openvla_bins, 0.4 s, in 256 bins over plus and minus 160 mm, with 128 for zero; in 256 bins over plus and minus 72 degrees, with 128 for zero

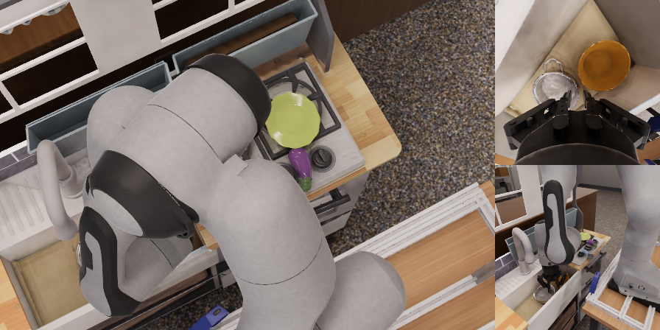R -210 167 1516, -4 43 90, 95 29 -10, 26. Camera 1433, 0 -29 -96

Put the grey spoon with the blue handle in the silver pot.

152 89 70 133 134 119 79
